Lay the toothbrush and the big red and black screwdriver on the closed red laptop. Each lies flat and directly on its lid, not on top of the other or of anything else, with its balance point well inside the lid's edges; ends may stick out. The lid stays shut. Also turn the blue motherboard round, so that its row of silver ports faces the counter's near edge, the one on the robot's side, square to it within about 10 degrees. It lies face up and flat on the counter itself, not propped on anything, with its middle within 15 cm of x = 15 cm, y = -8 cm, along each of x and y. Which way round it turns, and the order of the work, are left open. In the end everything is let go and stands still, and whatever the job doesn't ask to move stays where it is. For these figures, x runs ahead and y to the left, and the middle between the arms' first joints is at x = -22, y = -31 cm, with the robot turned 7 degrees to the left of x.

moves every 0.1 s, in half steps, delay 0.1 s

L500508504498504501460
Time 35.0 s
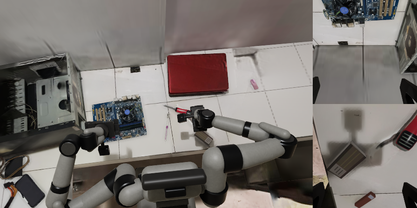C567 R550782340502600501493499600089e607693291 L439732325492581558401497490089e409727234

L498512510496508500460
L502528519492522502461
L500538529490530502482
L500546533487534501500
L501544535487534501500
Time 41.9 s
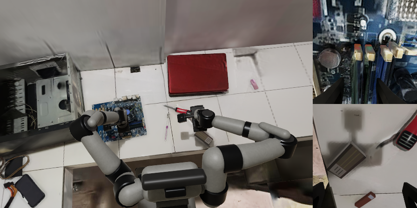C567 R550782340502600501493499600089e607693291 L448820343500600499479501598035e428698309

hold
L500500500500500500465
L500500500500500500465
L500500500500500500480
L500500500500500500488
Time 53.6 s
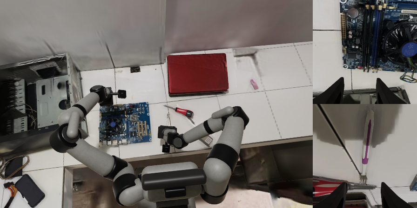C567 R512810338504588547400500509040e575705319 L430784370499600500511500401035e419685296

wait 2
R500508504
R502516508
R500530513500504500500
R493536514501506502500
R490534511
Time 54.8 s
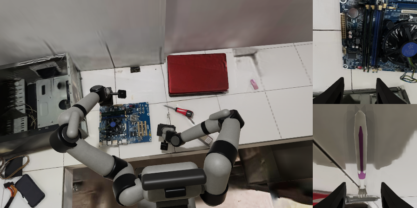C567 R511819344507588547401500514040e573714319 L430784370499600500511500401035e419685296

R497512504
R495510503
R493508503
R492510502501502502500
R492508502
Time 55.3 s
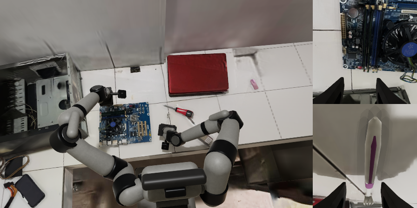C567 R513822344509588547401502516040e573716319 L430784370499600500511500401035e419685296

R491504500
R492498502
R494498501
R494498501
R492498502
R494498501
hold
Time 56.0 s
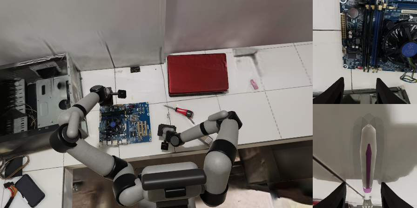C567 R513823344509588546401501517040e572718319 L430784370499600500511500401035e419685296

hold
hold
R500500500500500500461
R500500500500500500461
R500500500500500500476
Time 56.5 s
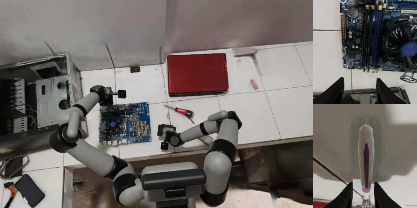C567 R512823344509588547401501517024e572718319 L430784370499600500511500401035e419685296

R498500501500500500491
R500500500500500500491
R500500500500500500491
R501488502
R501476502
R504452503
R509434505
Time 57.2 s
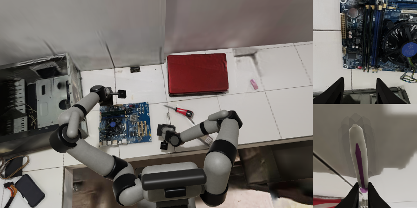C567 R511820344507588547401500516010e573715319 L430784370499600500511500401035e419685296

R531432529499506498491
R550438550499510498491
R558454559501512497491
R554464554499510498491
R547470549497508499491
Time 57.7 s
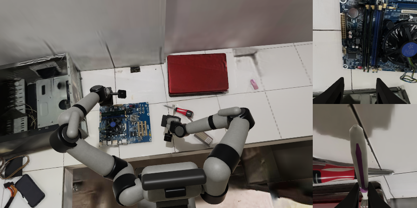C567 R519806354510588547402500521010e580703317 L430784370499600500511500401035e419685296

R532480531
R536486534499506498491
R543486540497508499491
R554476559502510499491
R555478560502510499491
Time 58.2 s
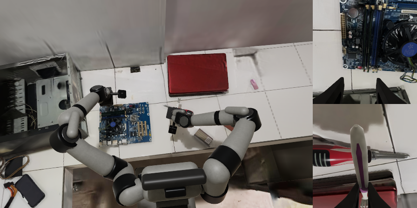C567 R527801364512588545403500526010e583698315 L430784370499600500511500401035e419685296

R553488552499510498491
R553490552499510498491
R551494553498508501491
R552498555500508500491
R555502552500510500491
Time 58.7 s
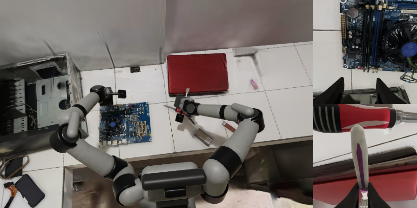C567 R539798379516588545405500532010e585696314 L430784370499600500511500401035e419685296

R552506546496508502491
R551508547496508500491
R552508549497510499491
R524508524
R519510522496504502491
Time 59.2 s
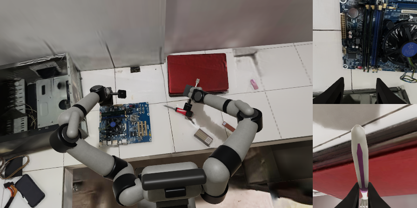C567 R553797393520587545408501540010e585697315 L430784370499600500511500401035e419685296

R530510537496504502491
R548506550498508501491
R528506527
R523508525498504501491
R527510538498504501491
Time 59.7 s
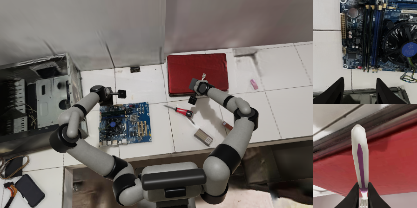C567 R562798402521588543410500544010e582700317 L430784370499600500511500401035e419685296

R547506553500506500491
R528506527
R520512524498504501491
R524514537
R536510543498506501491
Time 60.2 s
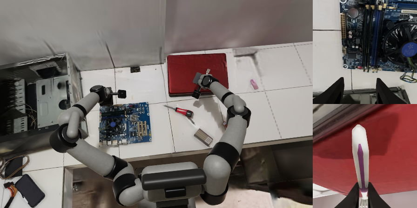C567 R570799413523588542412500548010e576705321 L430784370499600500511500401035e419685296

R521510521
R501524513
R498530514
R501532513497500499491
R497528504
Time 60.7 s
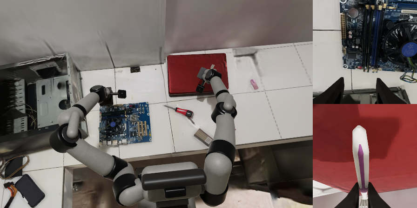C567 R577800421524587542414499550010e566711326 L430784370499600500511500401035e419685296

R495530494
R499528494
R501520497
R503518496
R503516496
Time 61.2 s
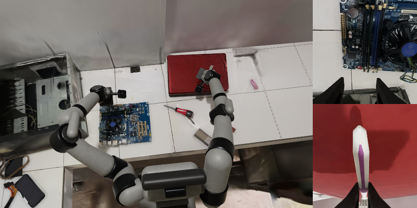C567 R576805422523588542413499550010e566718326 L430784370499600500511500401035e419685296

R501516497
R496516497
R495514498
R496508497
R496504497
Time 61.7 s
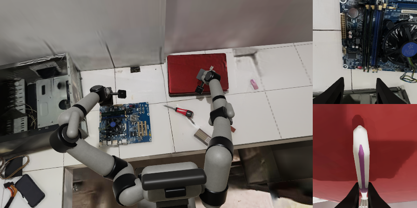C567 R577808423523588542414499550010e566723326 L430784370499600500511500401035e419685296

R498502496
hold
hold
hold
hold
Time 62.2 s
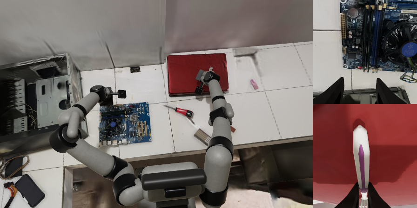C567 R576809422524588541413501550010e566723326 L430784370499600500511500401035e419685296

hold
hold
hold
R501500502500502500540
R500500500500500500540
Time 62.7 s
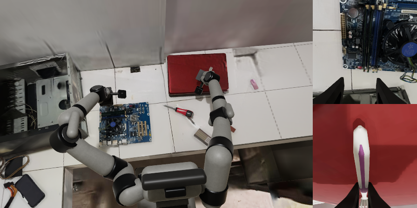C567 R576809422524588541414500550014e566722326 L430784370499600500511500401035e419685296

R497488493500498500540
R490478487500500500534
R494446496504504503520
R503446501504506503508
R503440492504508503500
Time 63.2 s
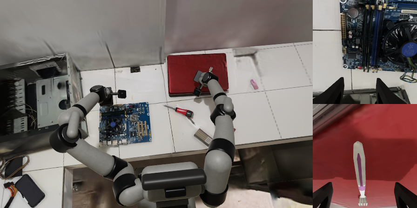C567 R573806418523589539414501550070e567714325 L430784370499600500511500401035e419685296

R493454475497518508500
R487466467491526513500
R491474467492530515500
R487484462490532516500
R486488460488532517500
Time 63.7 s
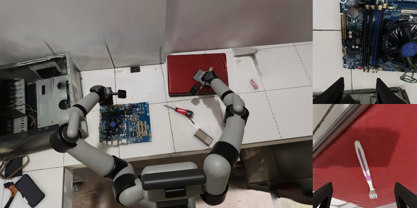C567 R569798411521593531423496564071e576706322 L430784370499600500511500401035e419685296

R485486463489532518500
R483486464491532518500
R484490461490532516500
R481494460491532518500
R481494460491532519500
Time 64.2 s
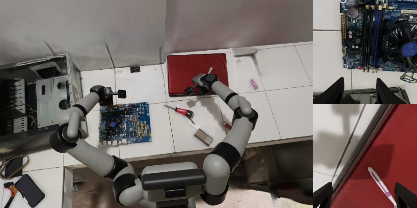C567 R563797399510599514449493586071e583702317 L430784370499600500511500401035e419685296

R482496457494532520500
R481502456494532520500
R480506457497532521500
R478508457499532521500
R478516453499532521500
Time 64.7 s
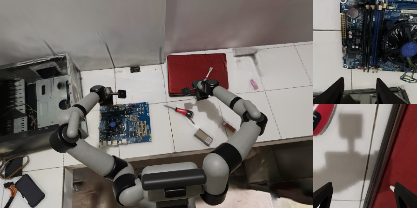C567 R557797387494600507478492597071e590701312 L430784370499600500511500401035e419685296

R478518453501532522500
R477518451502532523500e535518470
R480520452501532522500e534520469
R492514473501520513500
R492510479502516510500
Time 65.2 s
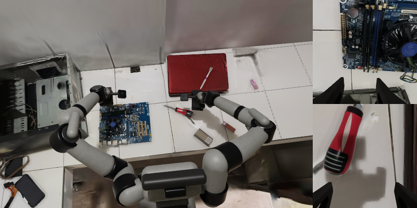C567 R550801375478597510505490599071e597703306 L430784370499600500511500401035e419685296

R484506481504520514500
R485508476502520514500
R494510483502514508500
R498504492503510505500
R493500494503510507500
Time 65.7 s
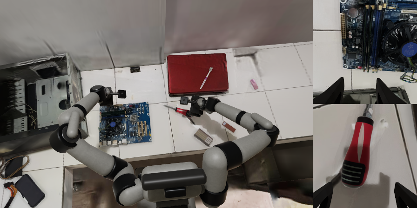C567 R547804368471595514519492598071e600705303 L430784370499600500511500401035e419685296

R493502494503510505500
R496502495504508503500
R496500497504506503500
R496502495503506505500
R496502497503508505500
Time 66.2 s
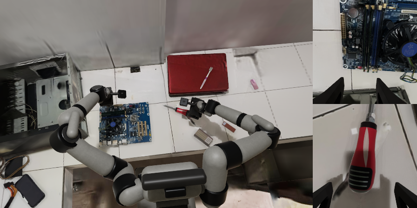C567 R545805365467593517527492596071e602706301 L430784370499600500511500401035e419685296

R496502497503508505500
R496498502
R498498505
R499496507
R499496507
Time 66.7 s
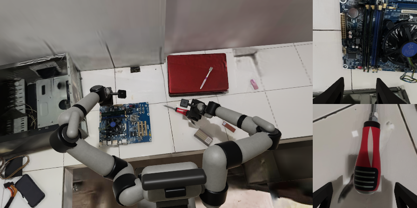C567 R545806364466592518530493595071e603706300 L430784370499600500511500401035e419685296

R497496508
R497496508
R498498505
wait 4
R496506502
R495512504
R489530510499504498500
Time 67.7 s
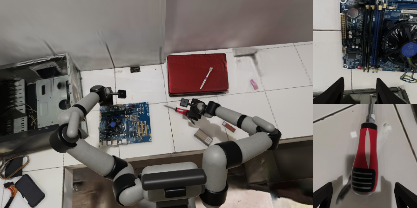C567 R544805365465592519531492595071e602707301 L430784370499600500511500401035e419685296

R486542513499508498500
R485546509499508498500
R486542507499506498500
R491534509499506498500
R494524507
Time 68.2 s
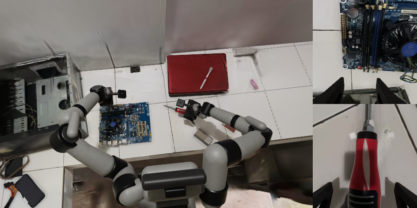C567 R540813367466592521535491593071e599714304 L430784370499600500511500401035e419685296

R498520505499504498500
R498520505
R500518504
R500514504499502498500
R503512505
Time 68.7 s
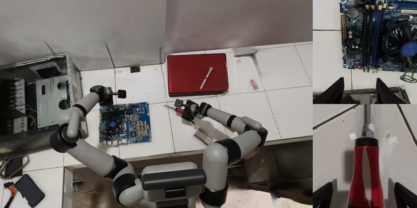C567 R538818368466592521538492592071e597719305 L430784370499600500511500401035e419685296

R503512505
R502514504501502497500
R503514505
R504510503
R505504502
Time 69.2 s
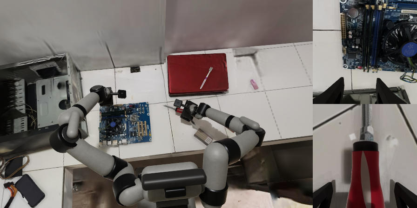C567 R537820369467592522539492592071e595721306 L430784370499600500511500401035e419685296

R508502503
R508502503
R506502504
R505502502
hold
hold
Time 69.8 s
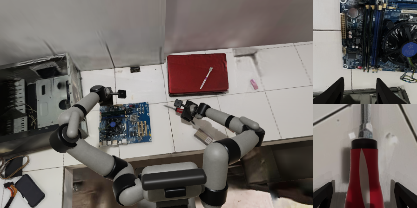C567 R538821369468592522539492592071e595721306 L430784370499600500511500401035e419685296

hold
R501500502500500500460
R501500502500500500460
R500500500500500500460
R500500500500500500460
R500500500500500500460
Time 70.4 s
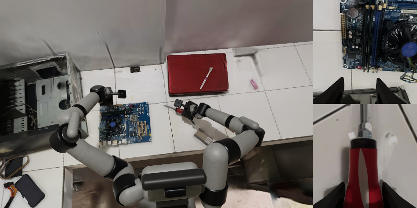C567 R538821369468592522539491592042e595721306 L430784370499600500511500401035e419685296

R500500500500500500460
R500488500
R500478500
R501452502
R501428506501502502490
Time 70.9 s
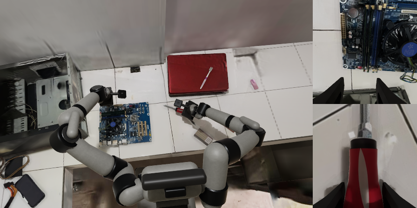C567 R538820369468592522539491592042e595721306 L430784370499600500511500401035e419685296

R504418531501508502490
R509420553500514500490
R510426577501518502490
R507436585499520503490
R504462580499518503490
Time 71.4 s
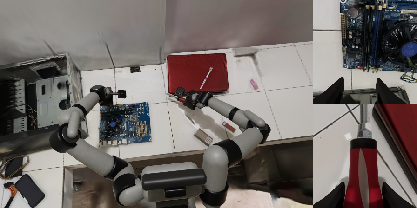C567 R540802379471592526547491588042e596712308 L430784370499600500511500401035e419685296

R497480570499516503490
R497492559499514503490
R497496563499512503490
R500498571499514503490
R498498572501514502490
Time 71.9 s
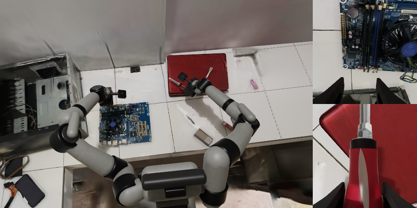C567 R543798398475592530561491579042e588715315 L430784370499600500511500401035e419685296

R495500569501512502490
R492502568499512503490
R492500563499510503490
R486494540
R481504526502502504490
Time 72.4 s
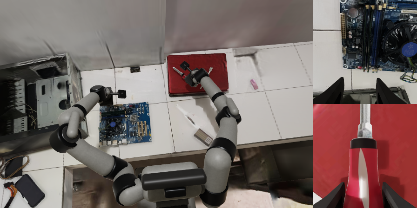C567 R546800416480592533572491569042e571718324 L430784370499600500511500401035e419685296

R490514527
R495518522500502500490
R489514514
R483510510
R486510507
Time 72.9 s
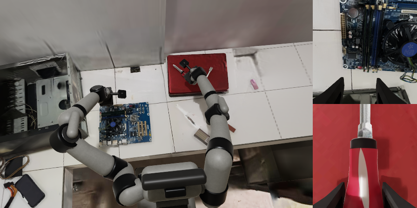C567 R546803422481592534574490567042e560718327 L430784370499600500511500401035e419685296

R490514502
R491516500
R492516497
R493514499
R494512501
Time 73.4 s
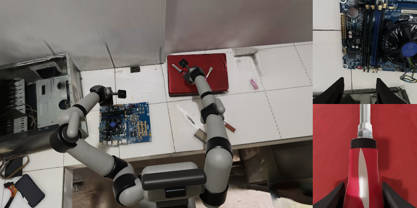C567 R546805423481592535573490567042e557719328 L430784370499600500511500401035e419685296

R493512499
R490508498
R493504499
R494498501
R492498502
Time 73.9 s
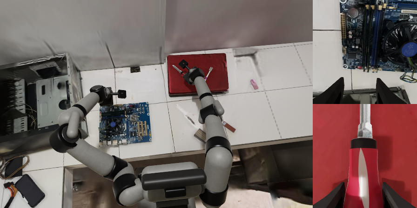C567 R546807423481592534574490567042e556722328 L430784370499600500511500401035e419685296

R494498501
R492498502
R494498501
hold
hold
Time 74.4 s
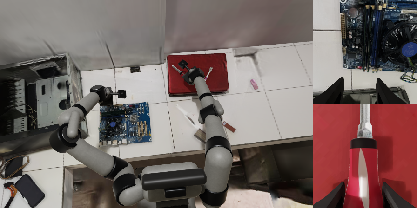C567 R545807423480592534573491568042e555722328 L430784370499600500511500401035e419685296

hold
hold
R500500500501500502531
R500500500501500502531
R504500500499500498527
R506500499499502498507
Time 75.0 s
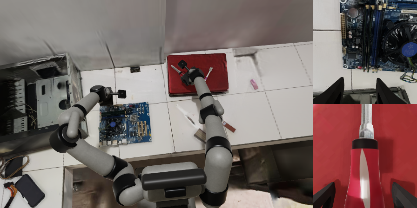C567 R544807423479592534573492568068e556721328 L430784370499600500511500401035e419685296

R504490494
R504480489
R525444493
R539422488
R533406480
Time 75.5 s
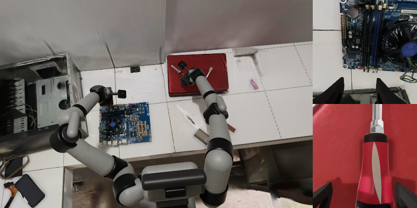C567 R543803418478592532572494569071e561715327 L430784370499600500511500401035e419685296

R521400470
R507412455
R499418450
R503452472
R509480496
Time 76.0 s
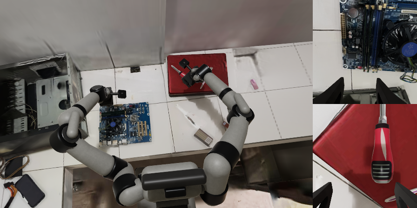C567 R543783408479592533573493568071e579704321 L430784370499600500511500401035e419685296

R511496504
R508500503
R504500503
hold
hold
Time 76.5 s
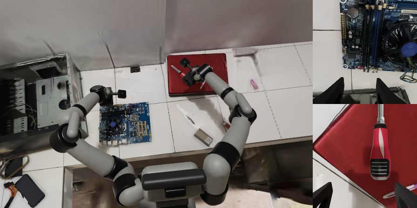C567 R544780408479592534573492568071e581702320 L430784370499600500511500401035e419685296

hold
hold
hold
hold
hold
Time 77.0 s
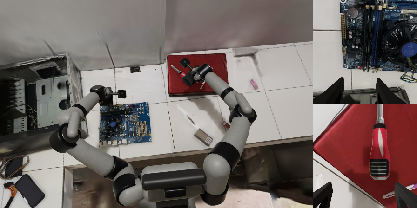C567 R544780408479592534573492568071e581702320 L430784370499600500511500401035e419685296

hold
hold
hold
hold
hold
